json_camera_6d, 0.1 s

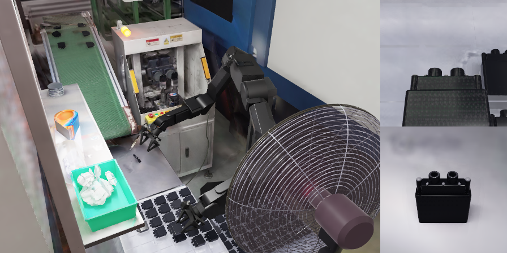R -265 118 1964, -57 82 0, -63 -44 64, 78. L -39 430 1430, -74 67 6, -41 -52 75, 48. Camera 1235, 0 -83 -56
{"right": {"position": [-0.265, 0.118, 1.964], "rotation": [-0.526, -0.364, -0.769, -0.629, -0.442, 0.640], "gripper": 0.078}, "left": {"position": [-0.039, 0.430, 1.430], "rotation": [-0.532, -0.534, -0.657, -0.410, -0.517, 0.752], "gripper": 0.048}}

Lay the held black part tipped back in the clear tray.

{"right": {"position": [-0.265, 0.118, 1.964], "rotation": [-0.525, -0.364, -0.769, -0.629, -0.442, 0.639], "gripper": 0.078}, "left": {"position": [-0.038, 0.433, 1.434], "rotation": [-0.535, -0.530, -0.658, -0.412, -0.516, 0.751], "gripper": 0.037}}
